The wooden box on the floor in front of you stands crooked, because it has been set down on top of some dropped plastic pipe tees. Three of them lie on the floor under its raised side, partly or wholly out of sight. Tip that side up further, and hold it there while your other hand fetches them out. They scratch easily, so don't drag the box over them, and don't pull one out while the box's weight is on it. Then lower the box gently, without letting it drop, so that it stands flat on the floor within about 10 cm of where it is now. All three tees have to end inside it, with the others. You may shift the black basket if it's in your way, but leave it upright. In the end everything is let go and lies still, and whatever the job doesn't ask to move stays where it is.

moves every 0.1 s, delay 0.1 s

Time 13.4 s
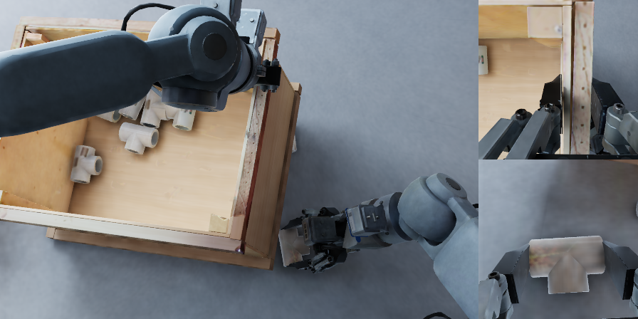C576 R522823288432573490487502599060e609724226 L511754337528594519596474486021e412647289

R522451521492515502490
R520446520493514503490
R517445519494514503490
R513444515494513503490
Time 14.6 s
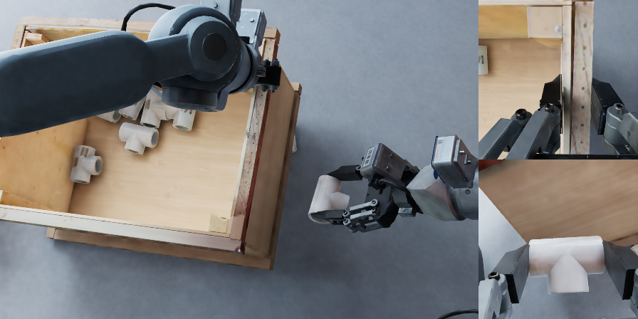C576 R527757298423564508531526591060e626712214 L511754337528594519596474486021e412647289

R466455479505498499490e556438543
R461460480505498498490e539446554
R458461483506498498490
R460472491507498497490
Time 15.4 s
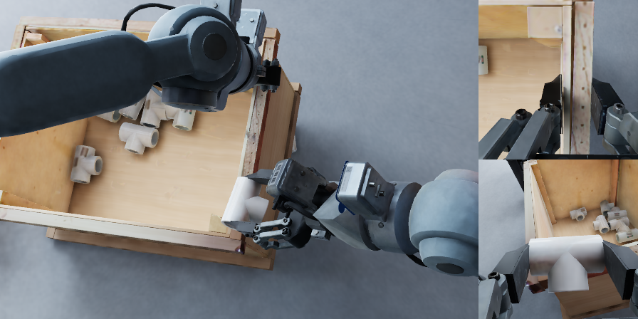C576 R498732292427565519534511593060e640683256 L511754337528594519596474486021e412647289

R476509516505502493490e473493551
R471510519506502492490e464491558
R482507513505501495490
R486512514504501495490
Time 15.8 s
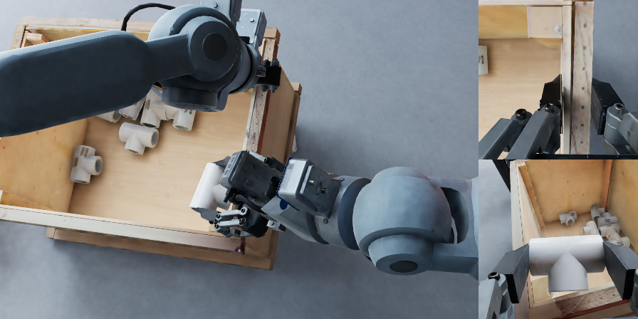C576 R489734297433569525537502593060e629682274 L511754337528594519596474486021e412647289

R485520521504503493490e470498531
R481521524504503493490e464496535
R488515518503502495490
R490518515502503494490
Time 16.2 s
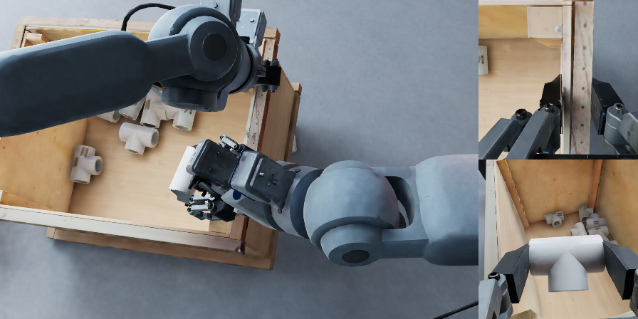C576 R482740304439573531540494592060e617681284 L511754337528594519596474486021e412647289

R489525517501505492490e468500522
R486530518500505492490e464497524
R493520516501503494490
R496523512499506494490
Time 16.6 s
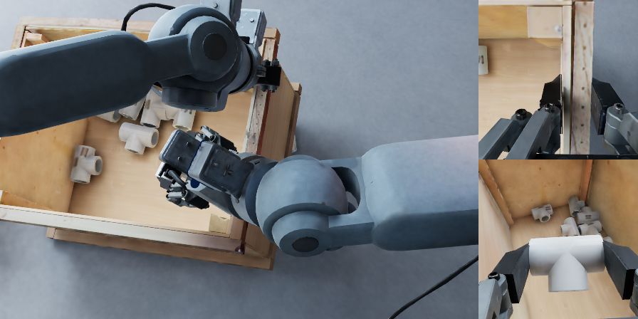C576 R477750310448578535544489589060e605682292 L511754337528594519596474486021e412647289

R495531511497509493490e469503512
R492536509496509493490e464502514
R498536510496510492490
R500537506493512492490
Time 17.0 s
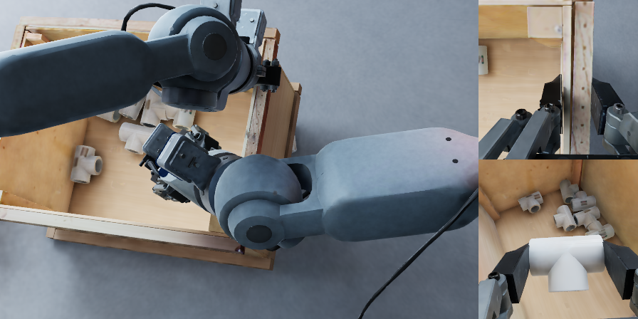C576 R474762314460584537554488584060e593684295 L511754337528594519596474486021e412647289

R500530501494510494490e474503506
R501528500494510495490e476498507
R505532500492512494490
R504525500494509496490
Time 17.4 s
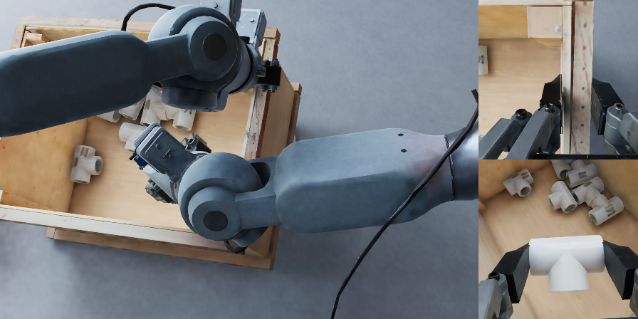C576 R475775313474591533565491575060e583687297 L511754337528594519596474486021e412647289

R504526497493509496490
R505531493490513495490e480505500
R504523495493509497490e484498503
R507522498495509496490
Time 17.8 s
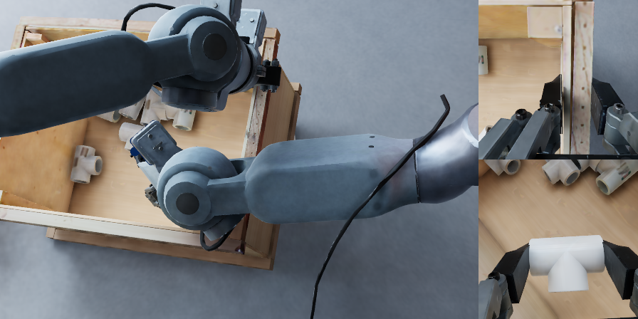C576 R476786311484595525575496565060e576691295 L511754337528594519596474486021e412647289

R508526494492512496490
R505522493493509497490
R506518495494507498490
R505517494494508498490
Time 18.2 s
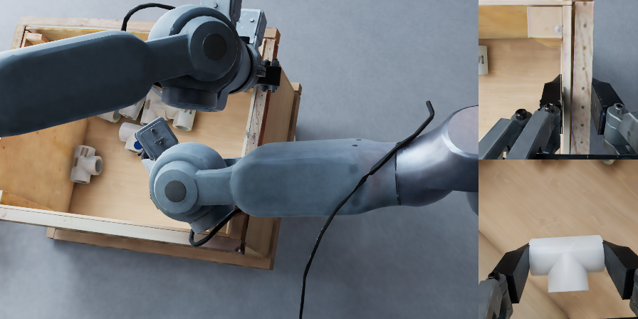C576 R479795309491598518583497555060e572694294 L511754337528594519596474486021e412647289

R505517493494507498490
R503514494495506498490
R502508497497504499490
R501507497498503499490
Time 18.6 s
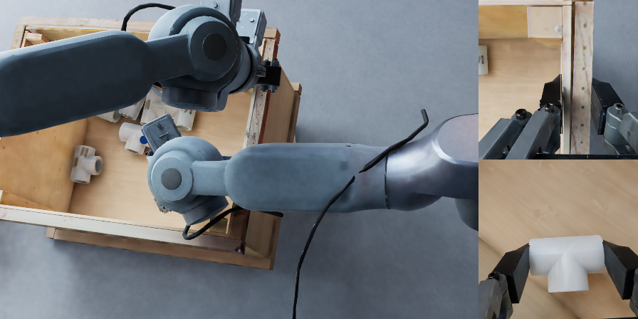C576 R481801306495599511588499548060e570697292 L511754337528594519596474486021e412647289

R501506497498503499490
R502507496497503499490e497499501
R502506496497503500490e498498501
R502506499
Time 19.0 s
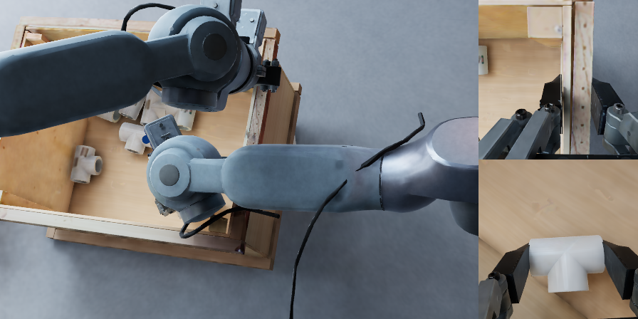C576 R481803305497600507590500544060e569697291 L511754337528594519596474486021e412647289

R502506498498502499490
R502505498498502499490
R501502498
hold
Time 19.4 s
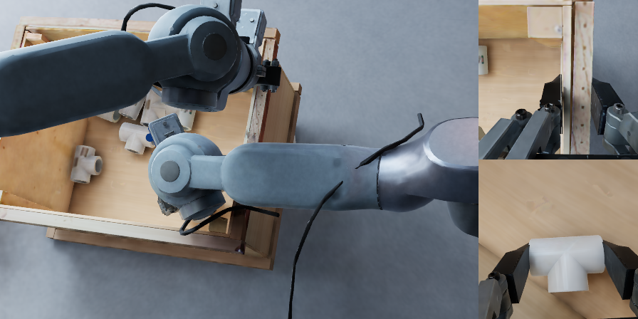C576 R482805305498600506591500541060e568698291 L511754337528594519596474486021e412647289

hold
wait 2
R500500499500500500518
R500500499500500500518
R500500500500500500516
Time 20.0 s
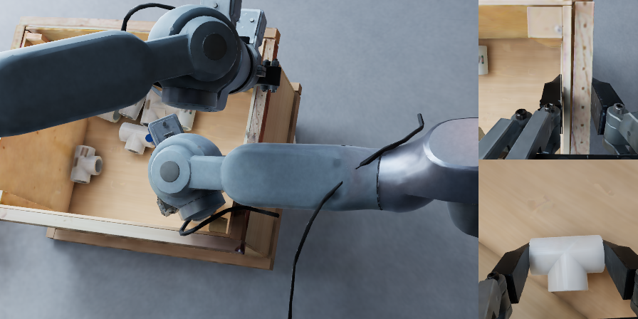C576 R482805304497600505591500541066e568698291 L511754337528594519596474486021e412647289

R500501500500500500505
hold
hold
hold
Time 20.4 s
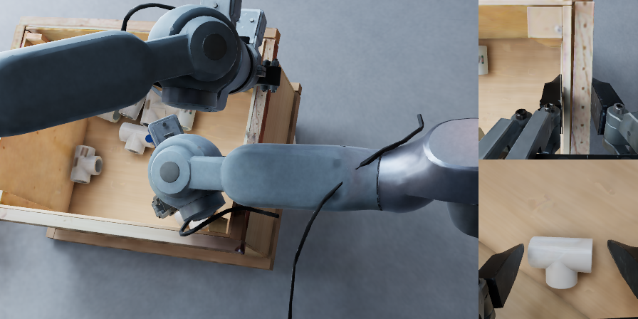C576 R482805304497600505591500541077e568698291 L511754337528594519596474486021e412647289

R495486505504496501500
R490471509507493501500
R486455512511489503500
R484448514513487504500
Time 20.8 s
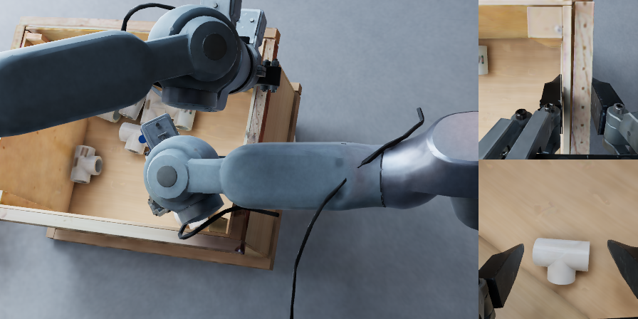C576 R480798306496599512588498547077e569695293 L511754337528594519596474486021e412647289

R487445510513487505500
R489445508513486505500
R495446505513486506511
R498446503513486507511
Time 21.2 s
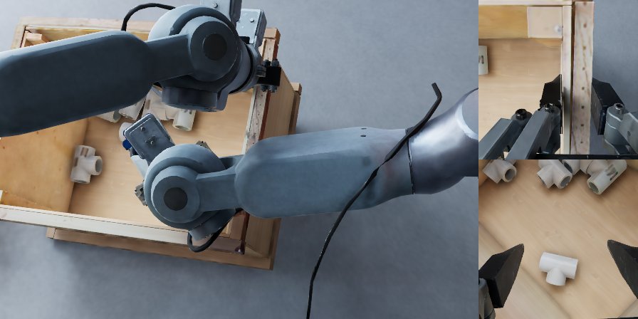C576 R475776312485595529578494562078e575685298 L511754337528594519596474486021e412647289

R505448497512487507508
R508448494511487508500
R516451488510487510500
R522452485510487510500
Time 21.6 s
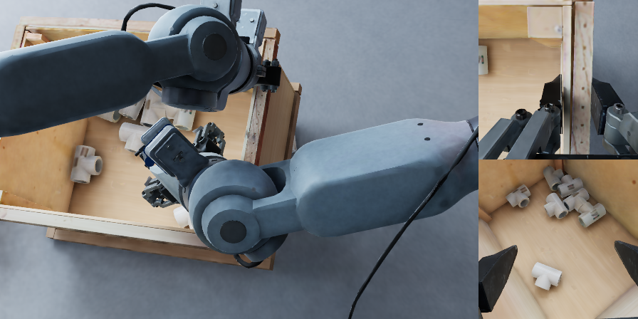C576 R478755312468586540567490574088e590675300 L511754337528594519596474486021e412647289

R530457478509488511500
R534460475508488512500e570468472
R537475478505490510500e567471465
R534483485504491509500
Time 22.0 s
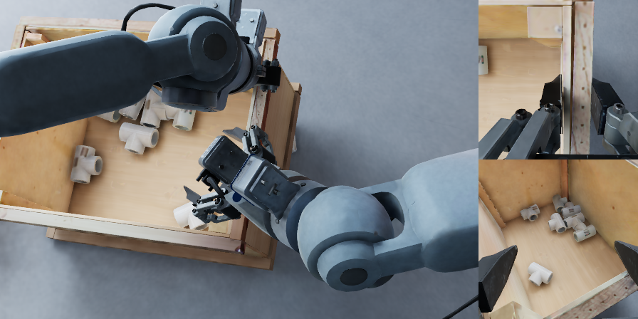C576 R491739306448573544555490583088e616665292 L511754337528594519596474486020e412647289

R534489488504493508500
R522494493502497505500
R521505497500497504500
R526510503502494506500
